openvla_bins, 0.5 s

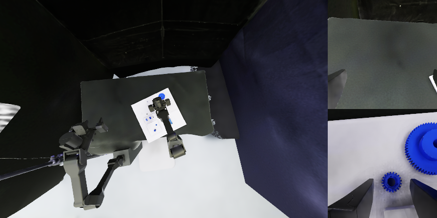R -49 -59 890, -18 -41 89, 94 -35 3, 35. L -442 74 622, -15 -70 70, 98 -18 3, 86. Camera 918, 0 -9 -100

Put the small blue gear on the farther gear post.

127 127 131 128 126 127 0 128 128 128 128 128 128 255
